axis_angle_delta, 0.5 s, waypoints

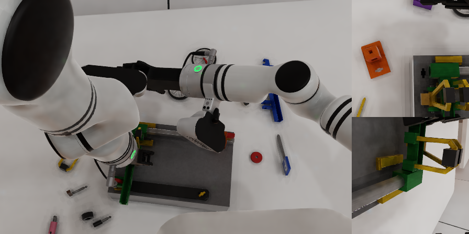R 475 86 124, 42 77 -48, 5 51 86, 32. L 325 91 79, 21 -5 -98, -22 -98 1, 14. Camera 87 33 753, 42 -4 -91, -10 -100 0

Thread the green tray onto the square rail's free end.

right position: 0.0 0.0 0.0; rotation: -0.81 0.23 0.53 0.1; gripper: 3.3
left position: 0.0 0.0 0.0; rotation: -0.09 -0.10 -0.99 0.3; gripper: 2.9
